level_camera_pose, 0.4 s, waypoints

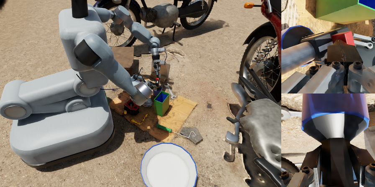R 147 994 1088, 69 54 49, -56 -4 83, 32. L 145 909 1095, 10 71 -70, -43 -60 -67, 0. Camera 1109, 0 71 71, 100 0 0
R537749522569554549444496583032 L536727524510571430457440433000

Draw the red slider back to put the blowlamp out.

R537749522569554549444496583000 L535728520509571430456440433000
